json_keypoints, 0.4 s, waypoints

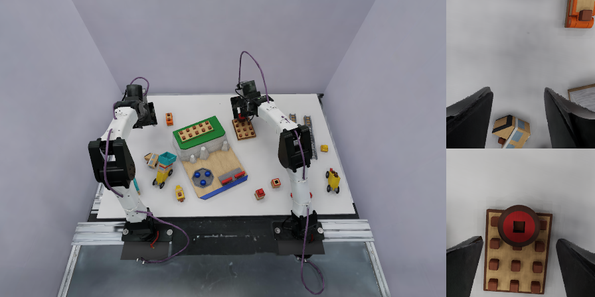R 546 -106 90, 64 17 -75, 27 -96 1, 76. L 455 349 120, 52 12 -84, 23 -97 1, 56. Camera -173 14 950, 51 -2 -86, -1 -100 1
{"right": {"points": [470.0, -126.9, 180.8, 533.2, -59.9, 90.2, 559.2, -152.2, 90.8]}, "left": {"points": [392.1, 334.7, 220.9, 463.9, 311.5, 120.0, 446.2, 385.9, 119.3]}}

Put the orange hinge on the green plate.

{"right": {"points": [466.5, -127.7, 206.5, 534.1, -58.9, 120.5, 560.1, -151.0, 120.5]}, "left": {"points": [441.6, 296.8, 196.3, 525.9, 275.3, 105.6, 511.2, 348.9, 105.5]}}
